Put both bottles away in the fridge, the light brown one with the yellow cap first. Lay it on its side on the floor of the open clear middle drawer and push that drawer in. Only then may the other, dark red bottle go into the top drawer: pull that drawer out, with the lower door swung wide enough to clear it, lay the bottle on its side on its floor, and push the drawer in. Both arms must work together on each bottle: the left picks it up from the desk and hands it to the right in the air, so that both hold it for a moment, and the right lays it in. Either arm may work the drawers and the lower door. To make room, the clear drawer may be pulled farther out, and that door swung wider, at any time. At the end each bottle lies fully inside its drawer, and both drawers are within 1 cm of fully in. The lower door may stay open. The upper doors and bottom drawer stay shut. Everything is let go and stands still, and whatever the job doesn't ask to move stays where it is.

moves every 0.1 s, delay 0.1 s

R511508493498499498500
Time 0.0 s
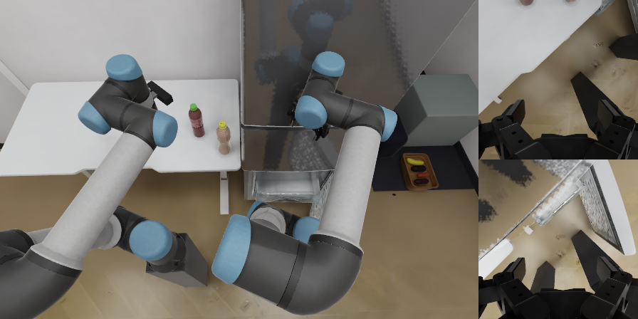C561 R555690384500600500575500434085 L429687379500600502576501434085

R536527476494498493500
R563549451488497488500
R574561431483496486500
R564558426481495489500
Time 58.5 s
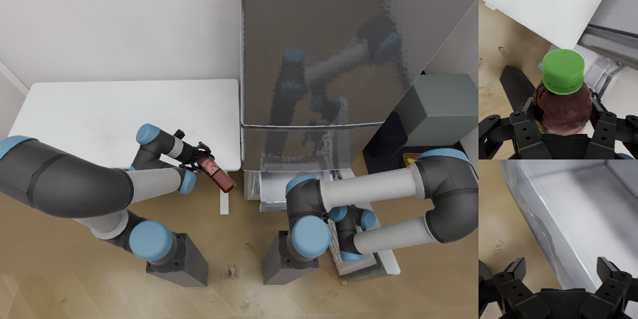C561 R596821363454577545547478585085 L467741380561579503567446551060

R500495500
R500495500
R500495500
R500496500
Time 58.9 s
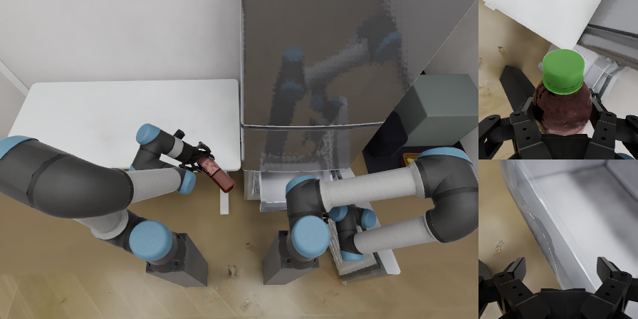C561 R596819363454577545547478585085 L467741380561579503567446551060

R500496500
R500496500
R500495500
R500495500
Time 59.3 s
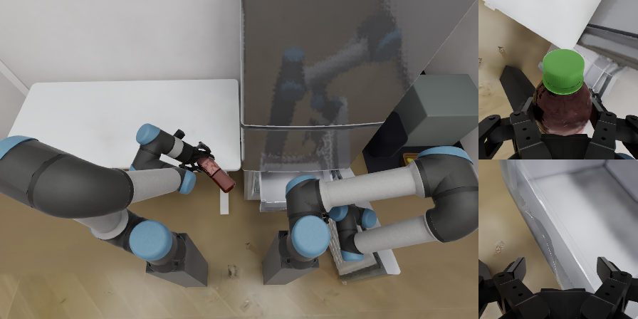C561 R596819363454577545547478585085 L467741380561579503567446551060

R500495500
R500496500
R500496500
R500496500
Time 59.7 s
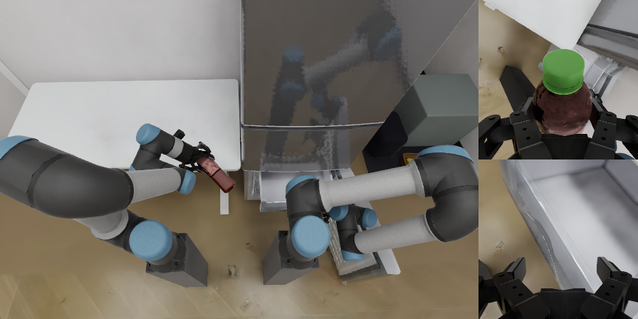C561 R596818363454577545547478585085 L467741380561579503567446551060

R500497500
R500498500
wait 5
R498498501500500501500
R493495504500500503500
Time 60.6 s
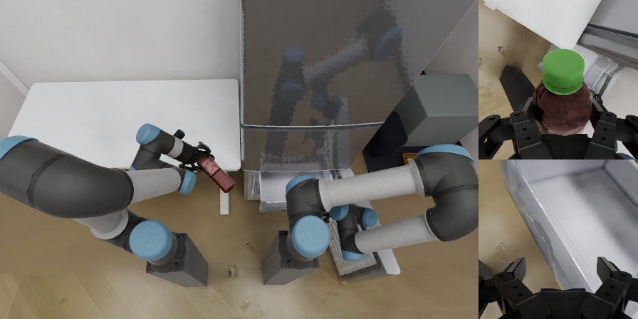C561 R596817363454577545547478585085 L467741380561579503567446551060

R485489510499500507500
R476483515498500510500
R468478519497501513500
R460473520496501516500
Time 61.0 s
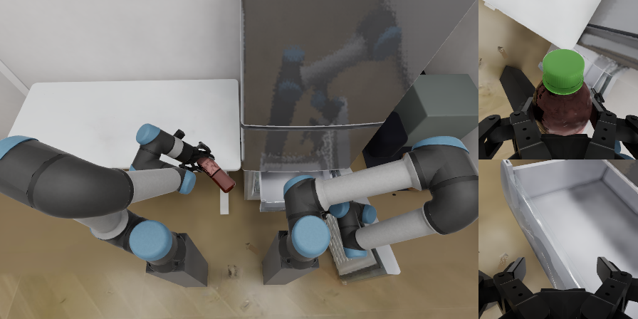C561 R590812367447573544549484585085 L467741380561579503567446551060

R452467521494501519500
R445462521492500521500
R439458519490500522500
R434454515487499523500
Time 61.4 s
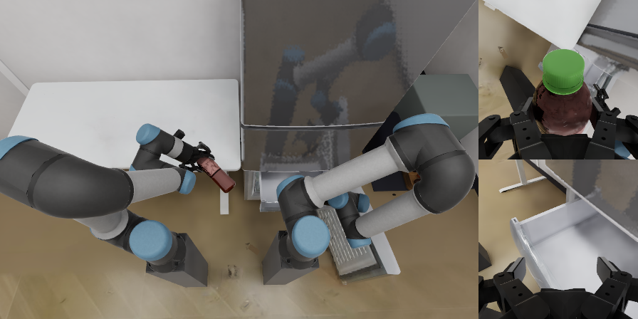C561 R572800375432561540552502585085 L467741380561579503567446551060

R431451510484499523500
R429448505482498523500
R428447500480498522500
R428447494478497521500
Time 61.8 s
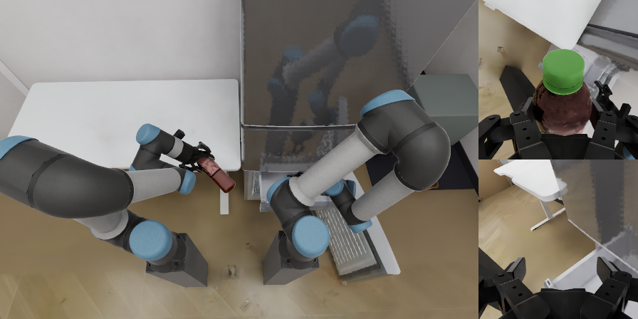C561 R548782379415544529546533582085 L467741380561579503567446551060

R429448489476497520500
R433449484475496518500
R438451481475496516500
R443455478475495514500
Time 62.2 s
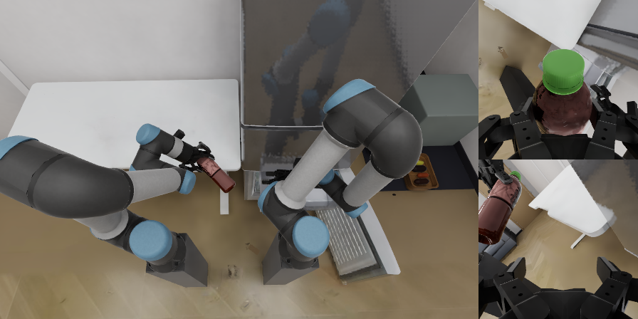C561 R522764376405527515530566569085 L467741380561579503567446551060

R449459477476496512500
R456464477478496509500
R464469478481496507500
R471476481485496505500
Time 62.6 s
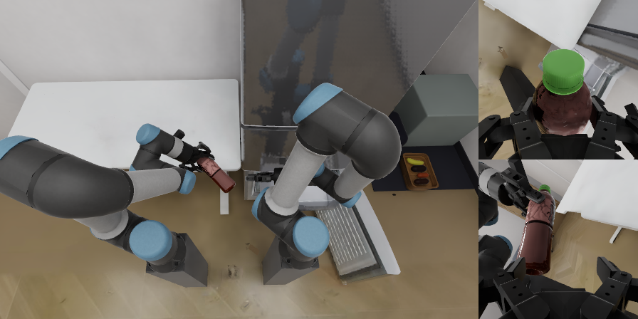C561 R504749369401515504515586548085 L467741380561579503567446551060

R479482485488497504500
R487489491493498502500
R494495496497499501500
R498499499
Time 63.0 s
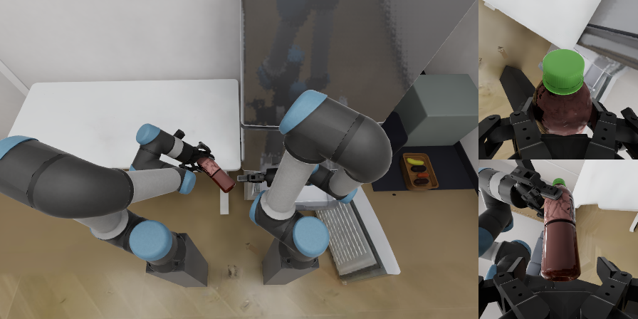C561 R497743364400510499509593536085 L467741380561579503567446551060

hold
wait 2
R489503501
R466506501
R444506499
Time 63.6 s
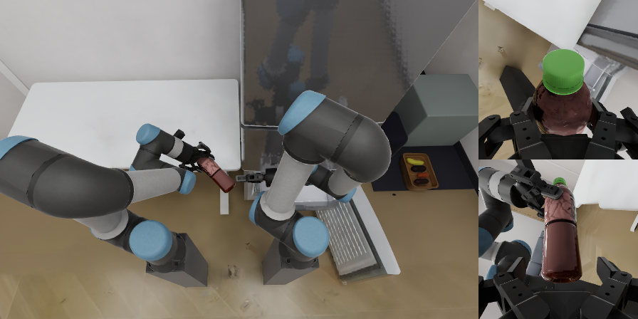C561 R493744364401510499509593537085 L467741380561579503567446551060

R446503496
R470501496
R492501498
hold
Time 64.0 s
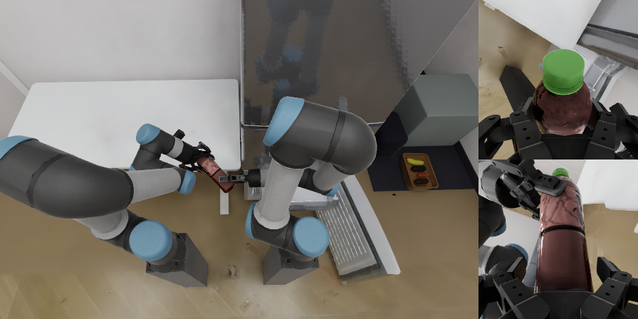C561 R479744364400510499509593537085 L467741380561579503567446551060

hold
hold
R500500499500500500460
R500500499500500500460
R500499500500500500460
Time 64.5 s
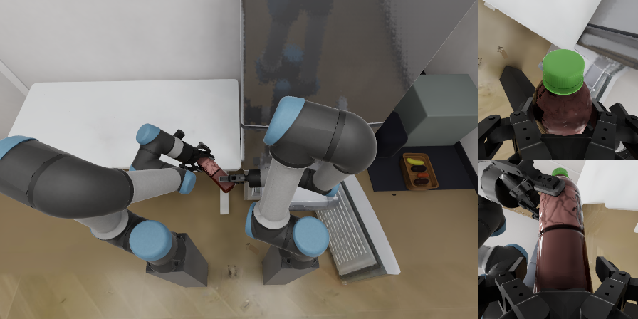C561 R479744364400510499509593537075 L467741380561579503567446551060

R500499500500500500460
R500499500500500500460
R500499500500500500460
R500499500500500500460
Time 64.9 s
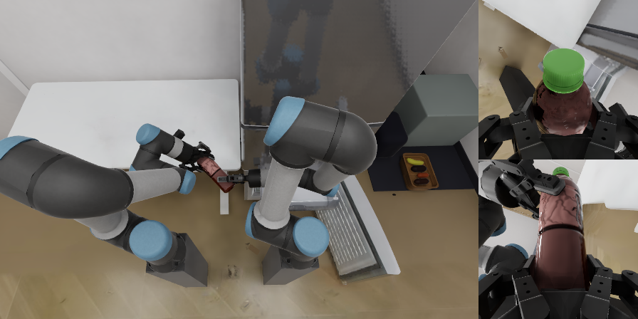C561 R479744364400510499509593537057 L468741380562579503567446551060

hold
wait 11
L499501500499500499525
L499501500499500499525
L499501500499500500525
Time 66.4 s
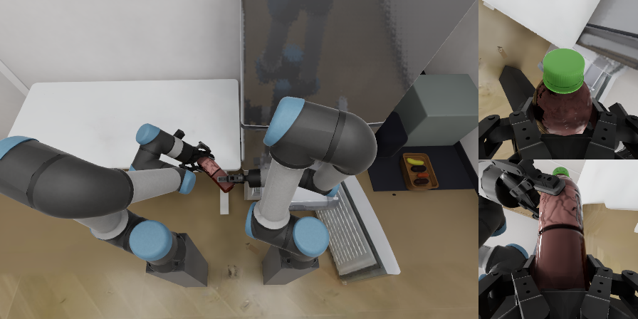C561 R480744364400510499509593537057 L468741380562578503566445551062

L500501500500500501520
L500501500500500500509
hold
hold
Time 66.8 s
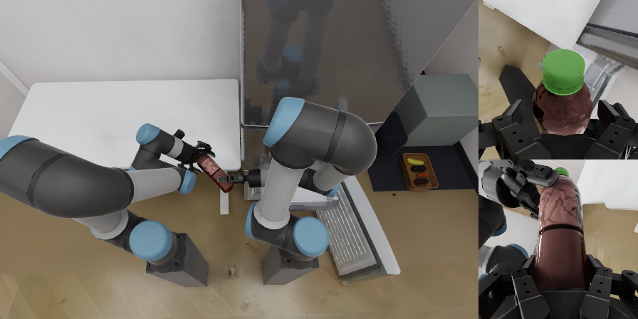C561 R479744364400510499509593537057 L468741380562578503566445551085

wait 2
R501502500
R506505500503498498490
R514511500505496495490
R524518500508494492490
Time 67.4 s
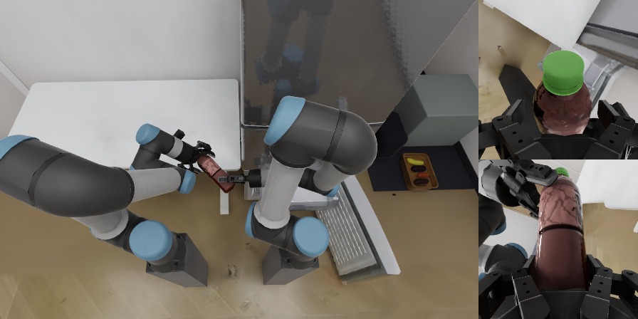C561 R481746364401512497510591540057 L468741380562578503566445551085

R533526501510493489490
R543534501512491485490
R552540501512491481490
R563545502510491477490
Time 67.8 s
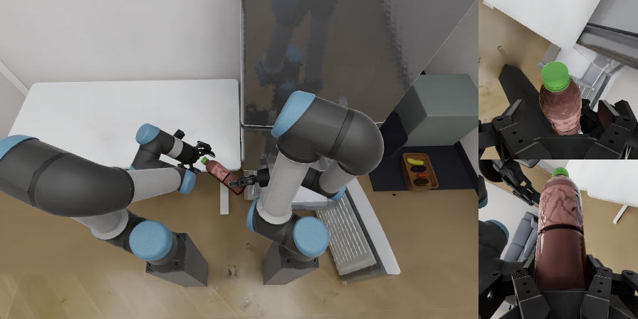C561 R493755364404528491519584551057 L468741380562578503566445551085

R572548502509492475490
R582550501507493472490
R590548499505494470490
R595543497503496468490
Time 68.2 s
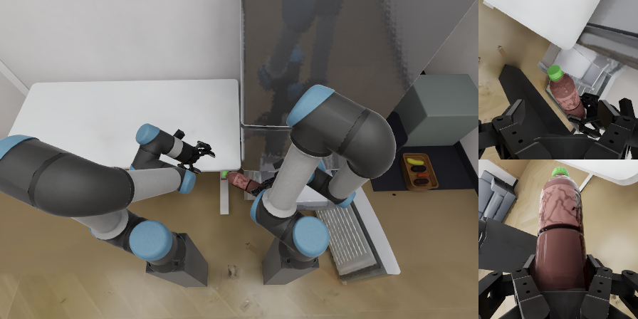C561 R524774363423562485542566562057 L468741380562578503566445551085

R597537494500497469490
R596530490498499470490
R590522486496501472490
R580514484496502475490
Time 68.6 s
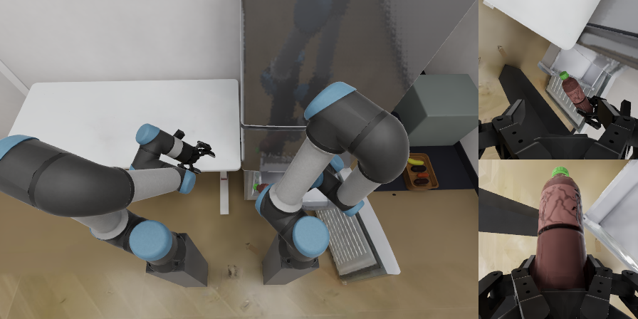C561 R554785359449584482560550563057 L468741380562578503566445551085

R566508484496502479490
R550504486496502485490
R530502491497502491490
R513501495498501496490
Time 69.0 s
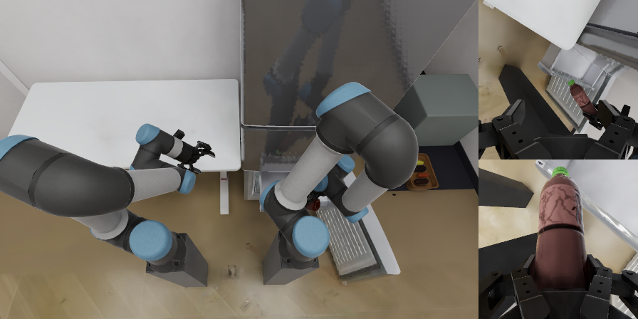C561 R577787353470593478572537559057 L468741380562578503566445551085

R503501499
hold
hold
hold
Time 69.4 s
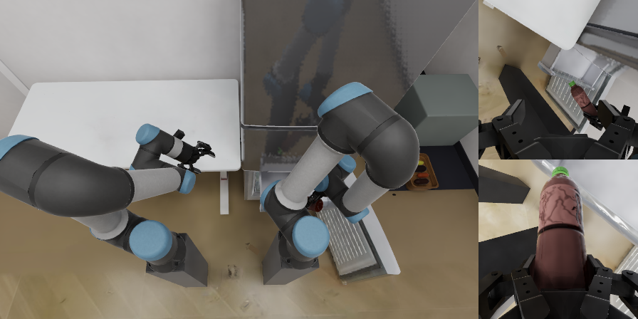C561 R579788353472593477573536558057 L468741380562578503566445551085

hold
R502503503501501501490
R506509513504501501490
R511518528509502502490
R516528543513503503490
R520538553517505505490
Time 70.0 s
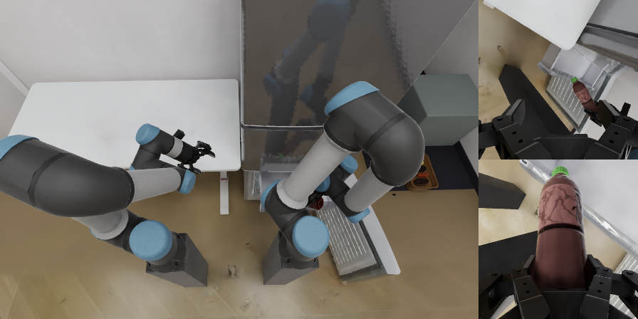C561 R582792359471594484574533559057 L468741380562578503566445551085

R522547560520505505490
R521553563522505505490
R519558563524504505490
R514560559524504505490
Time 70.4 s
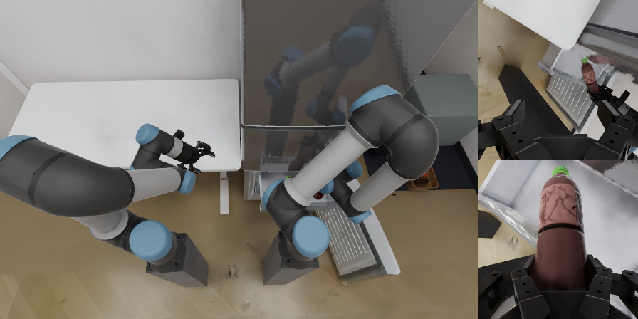C561 R590809380466594510576521562057 L468741380562578503566445551085

R508560553525504504490
R501556545524503503490
R496551537523502503490
R491544528520502503490
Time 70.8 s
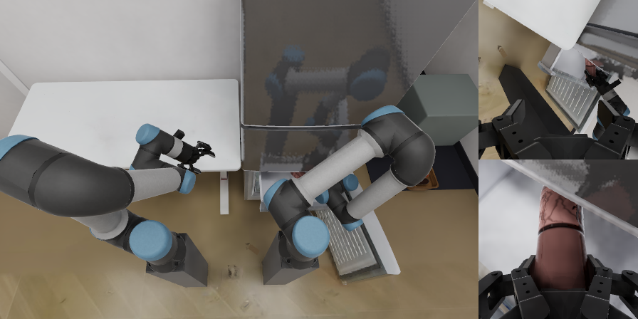C561 R593830398464585539578505562057 L468741380562578503566445551085

R489536520517502502490
R489526513513501501490
R492515507508500501490
R496506503504500501490
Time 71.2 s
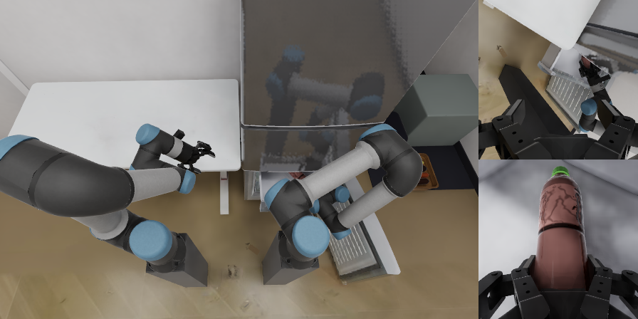C561 R590842405464575555579494561057 L468741380562578503566445551085

hold
hold
hold
hold
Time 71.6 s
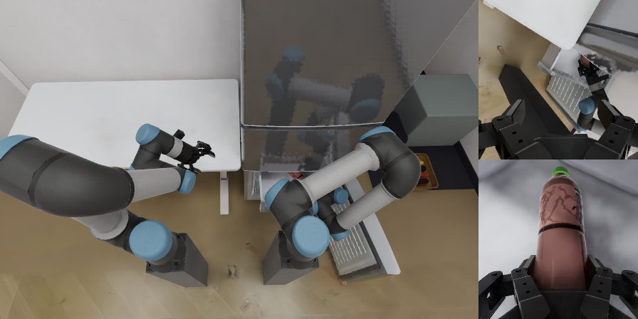C561 R589843406463574557579493561057 L468741380562578503566445551085

R500499500500500500528
R500499500500500500528
R500499500500500500528
R500500500500500500521
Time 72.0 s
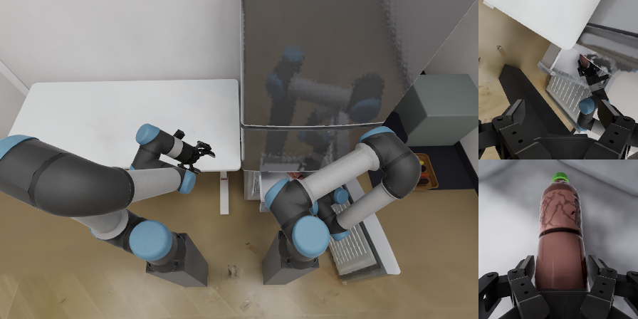C561 R589843406463574557579493561070 L468741380562578503566445551085

R500500500500500500509
hold
hold
R502497497497501500500
R507487488490505500500
